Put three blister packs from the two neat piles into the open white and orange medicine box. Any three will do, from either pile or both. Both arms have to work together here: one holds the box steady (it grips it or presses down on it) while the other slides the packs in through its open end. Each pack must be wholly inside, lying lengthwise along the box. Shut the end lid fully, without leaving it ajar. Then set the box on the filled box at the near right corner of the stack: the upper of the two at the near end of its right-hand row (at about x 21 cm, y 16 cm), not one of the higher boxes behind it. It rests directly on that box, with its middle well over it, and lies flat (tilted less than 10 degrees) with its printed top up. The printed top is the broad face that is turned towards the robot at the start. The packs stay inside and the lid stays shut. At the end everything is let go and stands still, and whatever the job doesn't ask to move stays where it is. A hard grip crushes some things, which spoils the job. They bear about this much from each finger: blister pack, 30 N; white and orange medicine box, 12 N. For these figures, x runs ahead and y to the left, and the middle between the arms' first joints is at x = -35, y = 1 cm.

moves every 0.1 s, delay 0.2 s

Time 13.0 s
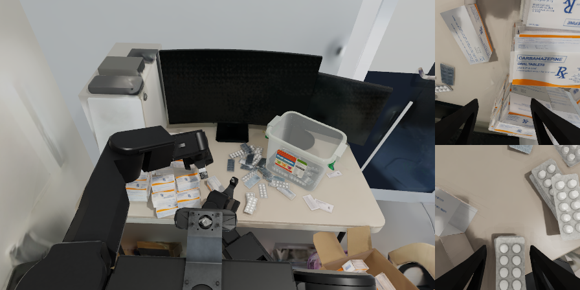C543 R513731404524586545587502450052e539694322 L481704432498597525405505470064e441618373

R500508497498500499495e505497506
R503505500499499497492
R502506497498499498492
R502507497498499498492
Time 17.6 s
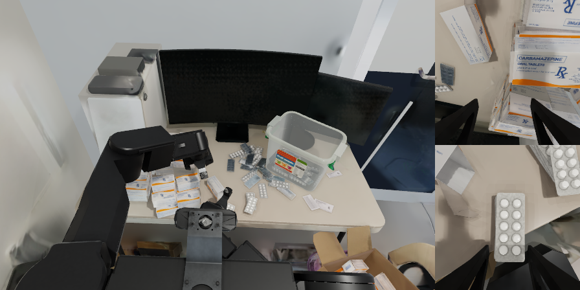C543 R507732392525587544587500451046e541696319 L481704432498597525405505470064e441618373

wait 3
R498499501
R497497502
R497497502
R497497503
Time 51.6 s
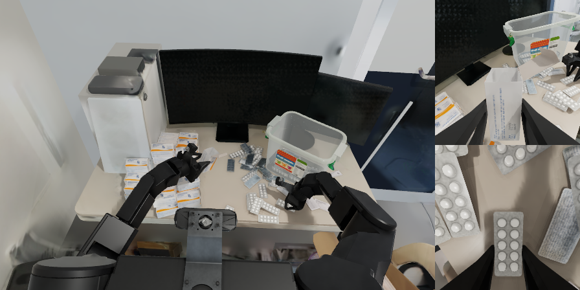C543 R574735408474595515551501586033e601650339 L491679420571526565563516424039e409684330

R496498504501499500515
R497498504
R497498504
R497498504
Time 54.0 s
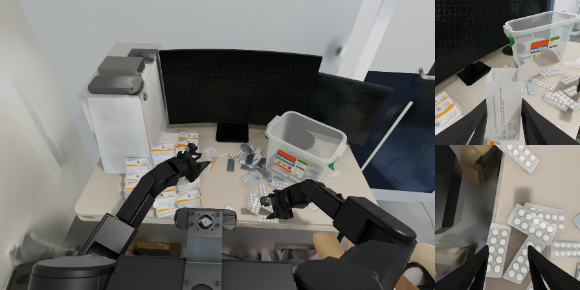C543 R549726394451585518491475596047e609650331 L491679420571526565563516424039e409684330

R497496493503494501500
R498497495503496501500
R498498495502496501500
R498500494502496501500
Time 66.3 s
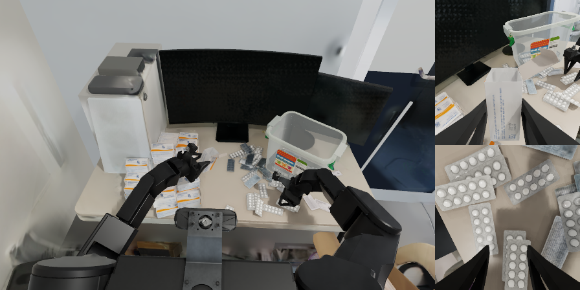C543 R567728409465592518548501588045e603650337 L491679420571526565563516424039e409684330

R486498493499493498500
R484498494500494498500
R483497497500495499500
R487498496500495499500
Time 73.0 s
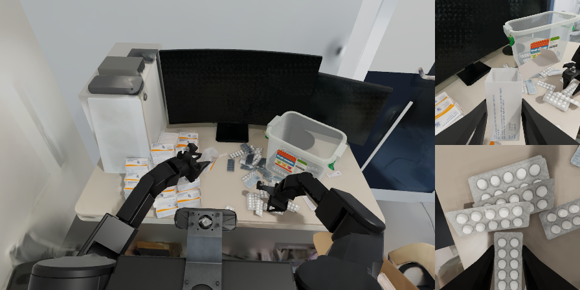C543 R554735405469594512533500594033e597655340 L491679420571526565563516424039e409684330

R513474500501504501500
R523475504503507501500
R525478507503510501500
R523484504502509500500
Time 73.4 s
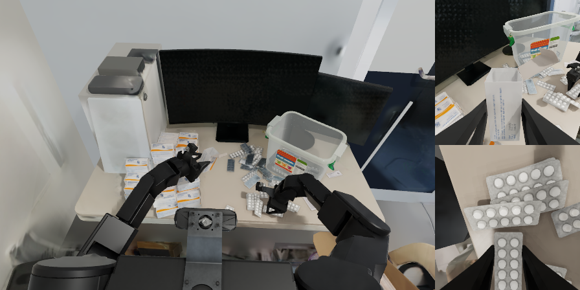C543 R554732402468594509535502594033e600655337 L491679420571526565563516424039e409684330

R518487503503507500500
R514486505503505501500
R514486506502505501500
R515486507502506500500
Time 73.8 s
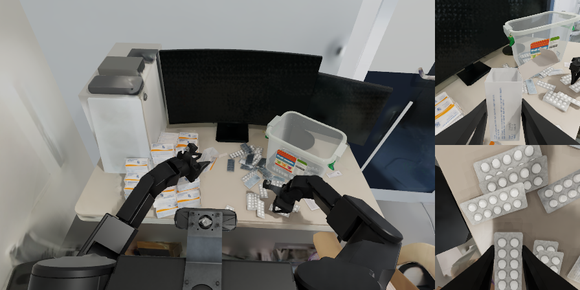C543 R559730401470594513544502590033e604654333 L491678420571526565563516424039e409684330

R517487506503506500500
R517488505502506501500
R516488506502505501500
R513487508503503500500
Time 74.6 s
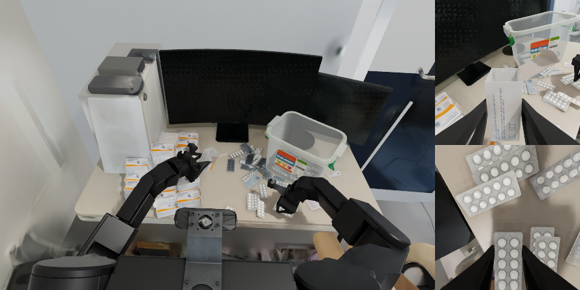C543 R563729400470594515550502586033e607654329 L491678420571526565563516424039e409684330

R510489508502503500500
R508490506
R503492505
R500495503
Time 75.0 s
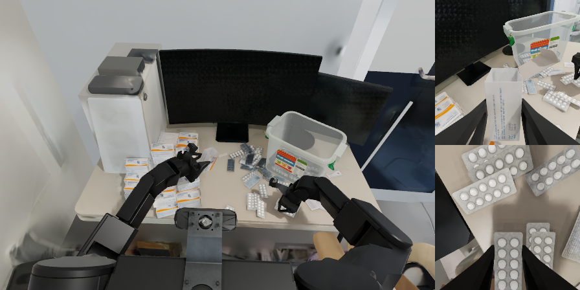C543 R565728400471594516552502585033e608654329 L491678420571526565563516424039e409684330

R499496503
R500497503
R500497503
R500497503
R500498502
hold
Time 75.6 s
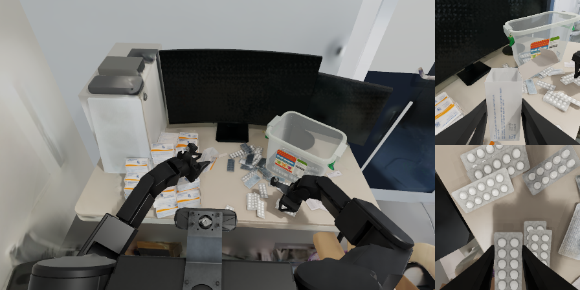C543 R565727401471594517552501585033e608653329 L491678420571526565563516424039e409684330

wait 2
R502501507
R505502514500499500500
R510504521
R509508521
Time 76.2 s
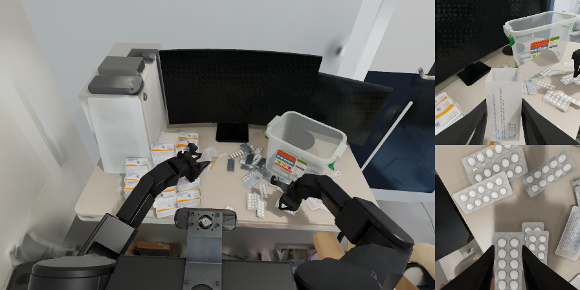C543 R565726402470594517552501586033e608653329 L491678420571526565563516424039e409684330

R505516515
R505521511498501498500
R503522503497501498500
R500521497497500498500
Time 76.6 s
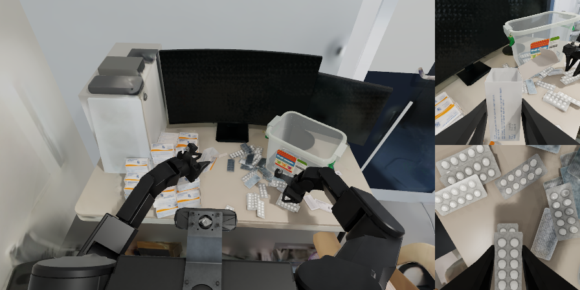C543 R570726411470593519552499586033e604650335 L491678420571526565563516424039e409684330

R499516496
R497513496
R496511496
R496510496
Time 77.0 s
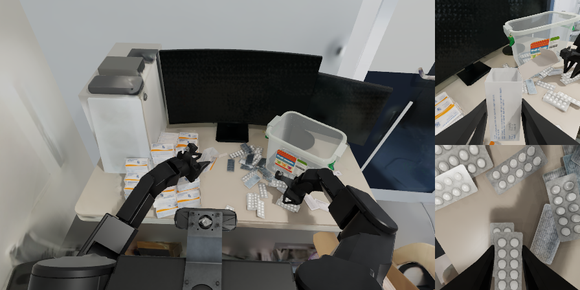C543 R571730411471594519553499585033e602651338 L491678420571526565563516424039e409684330

R496509496498499499514
R496509496
R496509496
R496507497499500499493
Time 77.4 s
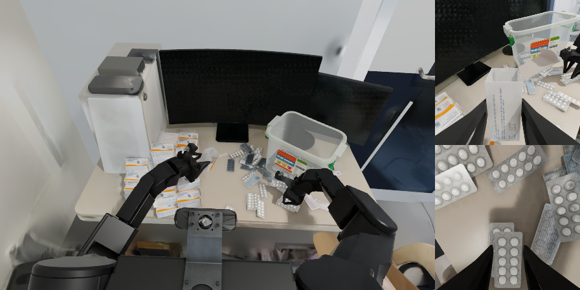C543 R571730411471594519553499585036e602651338 L491678420571526565563516424039e409684330

R499505498499500500492
R499503498499500500494
R501502499
hold
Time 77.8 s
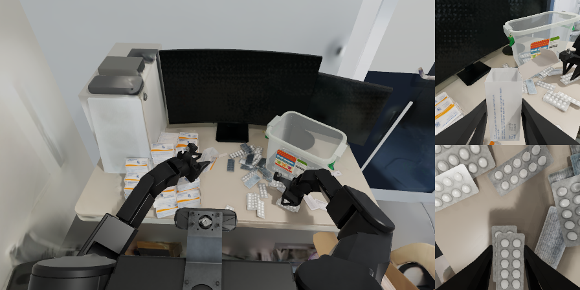C543 R570732411471594518552500585037e601651338 L491678420571526565563516424039e409684330

hold
R499501499500500500518
R499501499500500500518
R499501499500499500511
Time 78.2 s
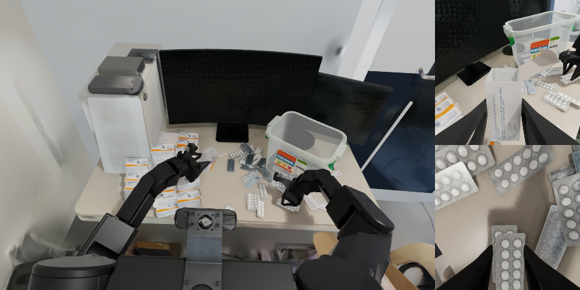C543 R570732411471594517552500585040e600651339 L491678420571526565563516424039e409684330

hold
hold
hold
hold
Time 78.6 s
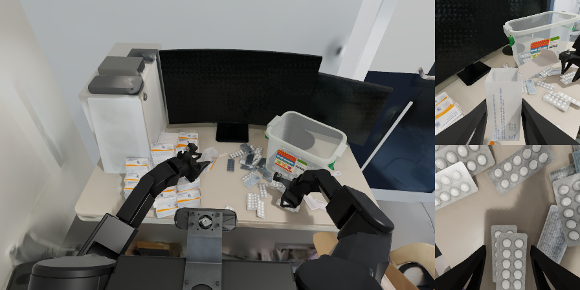C543 R570732411472594517552500585053e600651339 L491678420571526565563516424039e409684330

hold
R501493502
R501485503501501500500
R504480502
R506478498502499502500
R520484494
R526491493502502501500
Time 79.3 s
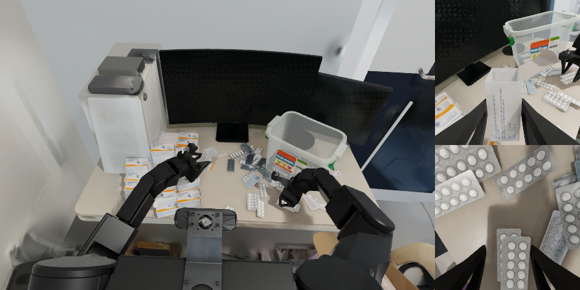C543 R568730410471594516551501586053e601651338 L491678420571526565563516424039e409684330

R522495493
R517496493
R513495497
R512494498
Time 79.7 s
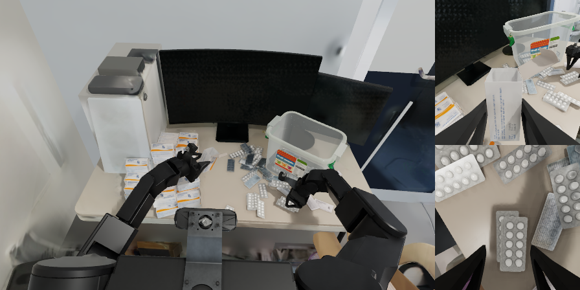C543 R574728407471594517552501586053e606650334 L491678420571526565563516424039e409684330

R514495497501501501500
R516496496
R518496496
R516496496
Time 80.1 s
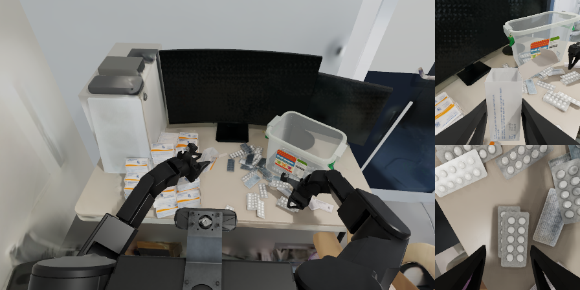C543 R576727406469594517551501586053e607649333 L491678420571526565563516424039e409684330

R513496498
R509496499
R508495500
R508495500
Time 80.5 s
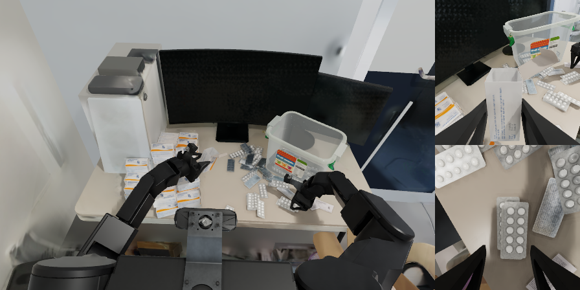C543 R578728405470594517552501586053e608649332 L491678420571526565563516424039e409684330

R507495500
R508495500
R507497500
R504498500
hold
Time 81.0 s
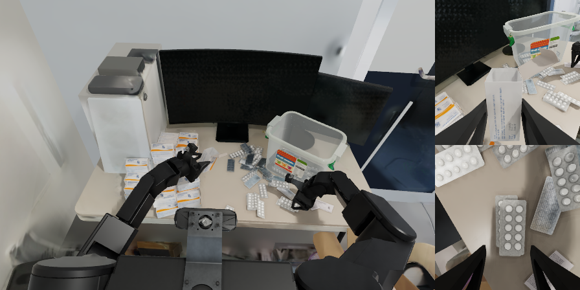C543 R579727405470594518552501585053e609649331 L491678420571526565563516424039e409684330

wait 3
R508502495499500498495
R515504490497500496495
R522507487496500493492
R522508488496501493492
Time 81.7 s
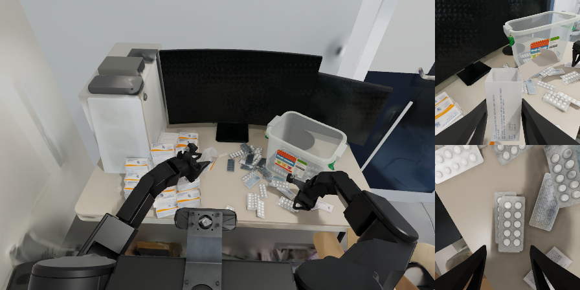C543 R580726405470594518552500585052e609648331 L491678420571526565563516424039e409684330

R512514492498500496492
R503521494498499498492
R500521496498500499492
R499520499498501499492
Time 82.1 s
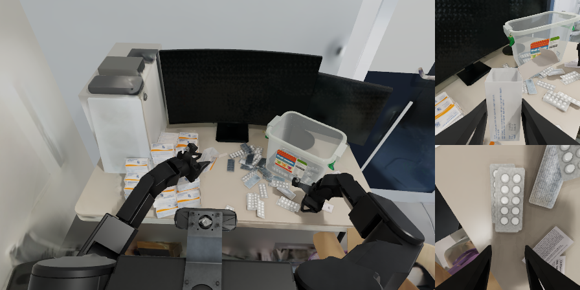C543 R588729401477596515552499585038e611648329 L491678420571526565563516424039e409684330

R493515500498500499492
R491513500498500500492
R489507504499500500492
R488505506499501499492
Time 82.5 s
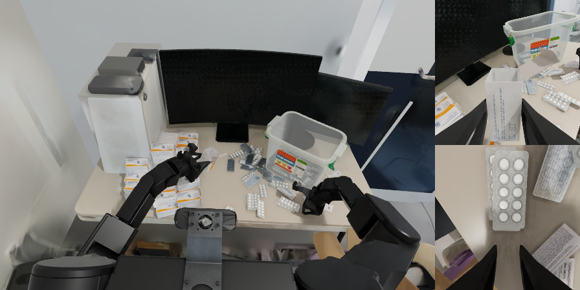C543 R589733400478596515552499585025e610649330 L491678420571526565563516424039e409684330

R483504508499500500494
R480503508
R483502509
R486501508
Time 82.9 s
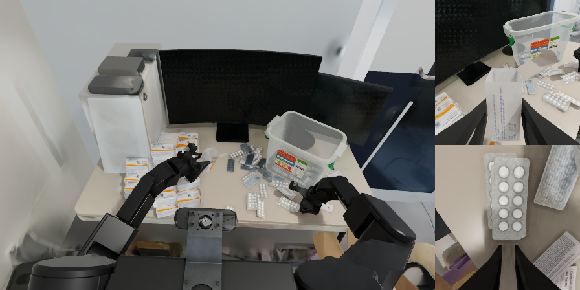C543 R587734401479597514553499585015e609650331 L491678420571526565563516424039e409684330

R490500508
R492499507
R497497504
R501494500
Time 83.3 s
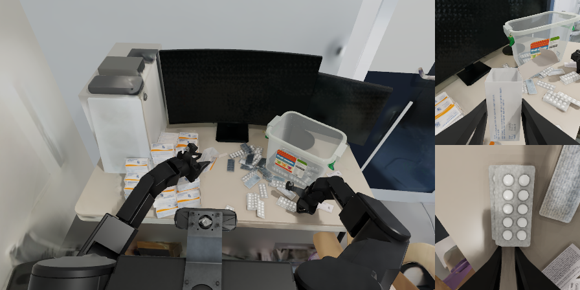C543 R584735402479597513553500585015e607651332 L491678420571526565563516424039e409684330

R500486501501500503500
R498479503503499505500
R491480510505500507540
R479483516506500509540
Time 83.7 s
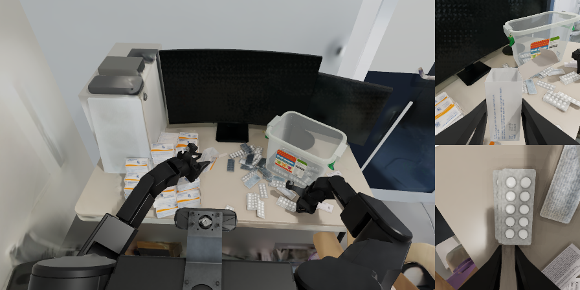C543 R583733402476596513553501585015e608650332 L491678420571526565563516424039e409684330

R472488518506500509531
R471491519506500509511
R465495520506499509500
R464499520505498509500
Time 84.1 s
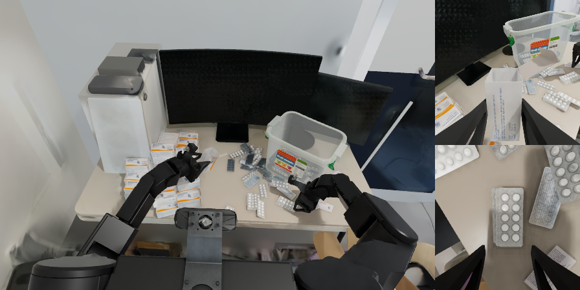C543 R582729404469593519554500584055e609649330 L491678420571526565563516424039e409684330

R474511513502499506500
R488522507e481512511
R496520504
R495514503
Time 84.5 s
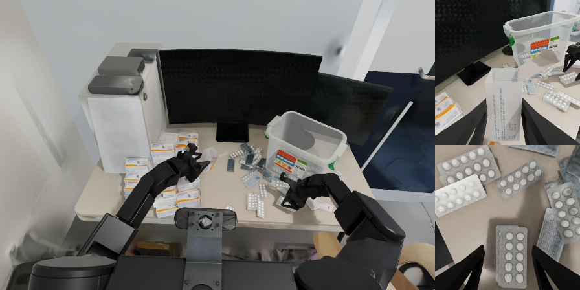C543 R570729410458587525552500586057e605652334 L491678420571526565563516424039e409684330

R496511502
R495509501
R494506501499500500495
R493504502500499501495
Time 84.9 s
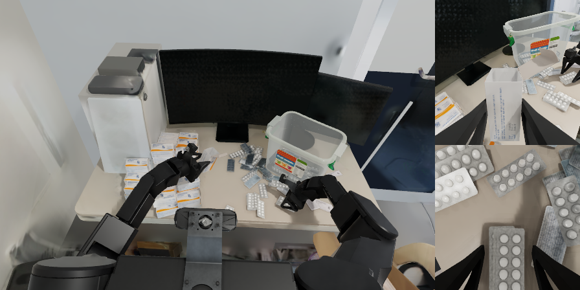C543 R571733411458587527553499585057e602654335 L491678420571526565563516424039e409684330

R493504502499499501492
R495504501499500499492
R494503502499500499492
R492500501
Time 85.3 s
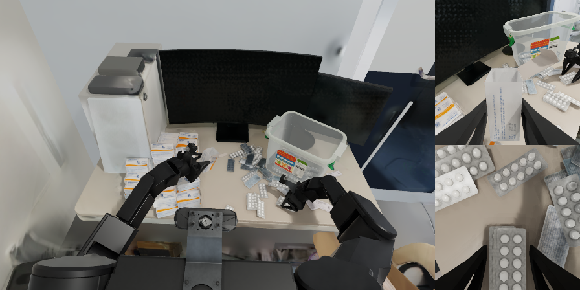C543 R571734411458587526553500585048e602654336 L491678420571526565563516424039e409684330

R494500502
R496501501
R496501501
R496501500
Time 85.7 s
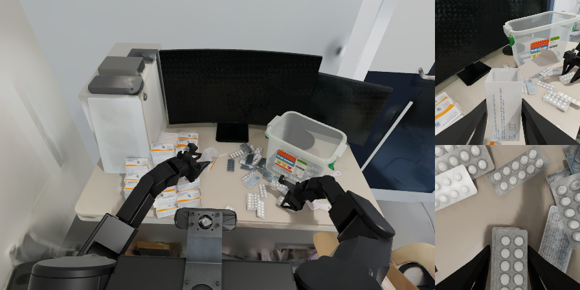C543 R570735411458587526553500585043e601654336 L491678420571526565563516424039e409684330

R496500499500500501495
R497500498500501501495
R499499498501500500492
R502499498501500500492
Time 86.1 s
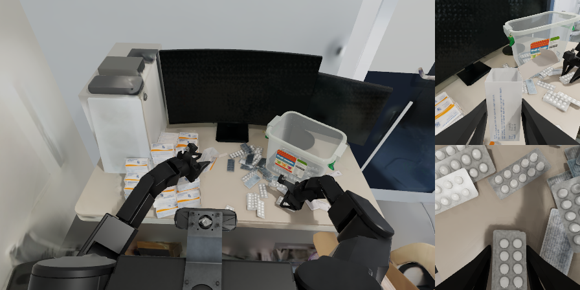C543 R569735412458587526553501585039e601654337 L491678420571526565563516424039e409684330

R504499497500500500512
R505499497500500500514
R506500497500501500510
R504500497
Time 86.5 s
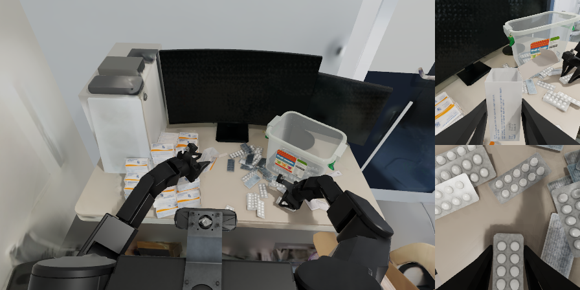C543 R568735412457587526553500585041e600654337 L491678420571526565563516424039e409684330

R504500498
R504500499
R505500499
R505500499
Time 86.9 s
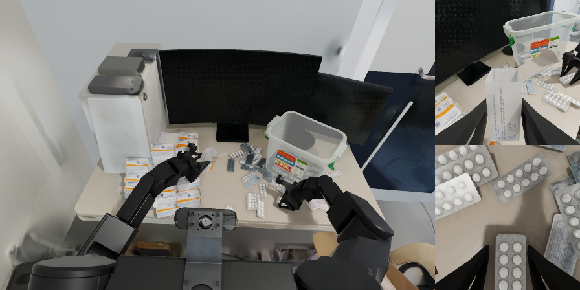C543 R568735412457587526552500585046e600655336 L491678420571526565563516424039e409684330

R512500494
R516500491500499499500
R516500491
R513501494
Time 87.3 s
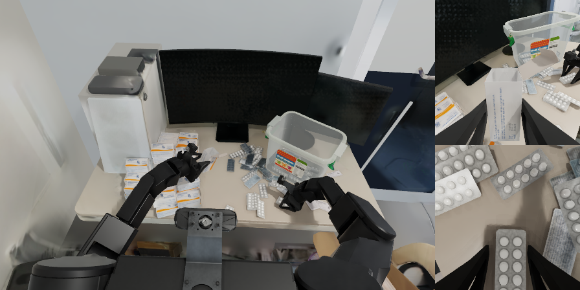C543 R570735410457586526553501585046e602655335 L491678420571526565563516424039e409684330

R507500495
R506500495
R507500495
R507501496
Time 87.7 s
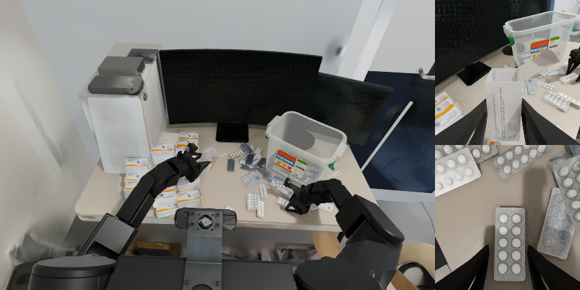C543 R575735408457587526553500585046e605654333 L491678420571526565563516424039e409684330

R506500497
R505500497
R505500497
R502501498
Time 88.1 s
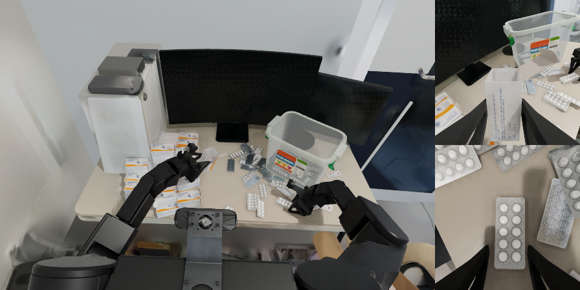C543 R577735406457586526553500585046e606653331 L491678420571526565563516424039e409684330

hold
hold
hold
hold
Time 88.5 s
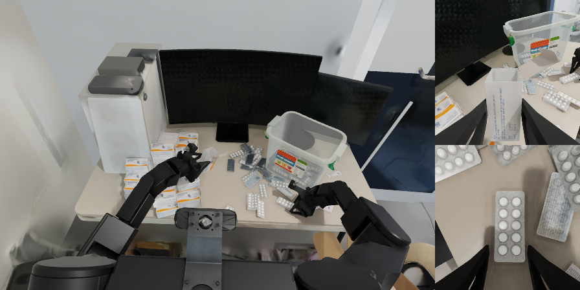C543 R579735405457587526553500585046e607653330 L491678420571526565563516424039e409684330

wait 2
R499500500500500500495 L503503501503501504500
R499500500500500500495 L506505501507503507500
R498500500500500500492 L509503500510505509500
R499500500500500500492 L508504501511504512500
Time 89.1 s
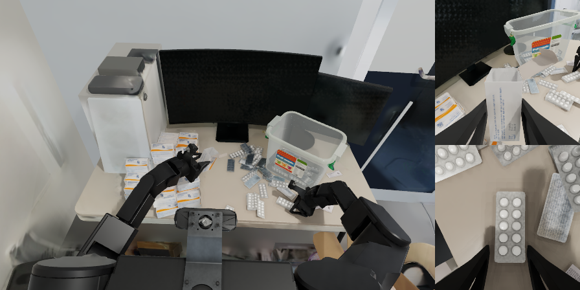C543 R578735405457587526552500585043e607653330 L491679420571526566563521425039e409684330

R499500500500500500492 L507505501511504513500
R500500500500500500492 L509504501510505512500
R500500500500500500492 L508503501511505512500
R500500500500500500495 L507503503511504512500
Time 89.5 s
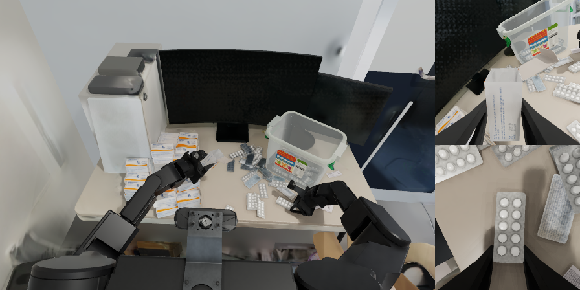C543 R578735405458587526552500585034e607653330 L495680420571525566553542427039e409681333

R500500500500500500495 L506506502510503512500
R500500500500500500506 L508506502511504511500
R500491500 L508506501511505511500
R500481501 L506508502511504512500
